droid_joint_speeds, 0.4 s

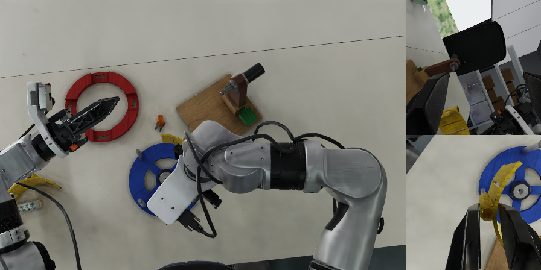R joints -102 -41 79 -17 30 35 72, 207 8 113, -19 18 -97, 69 73 0, 15. L joints -38 44 11 26 -95 74 -31, 343 123 192, 47 -87 13, -38 -7 92, 69. Camera 87 -5 919, 26 -2 -97, -6 -100 0

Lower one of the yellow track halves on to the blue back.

[0.16, 0.06, 0.11, 0.01, -0.11, -0.04, -0.15, 1.00, 0.00, 0.00, 0.00, 0.00, 0.00, 0.00, 0.00, 0.14]
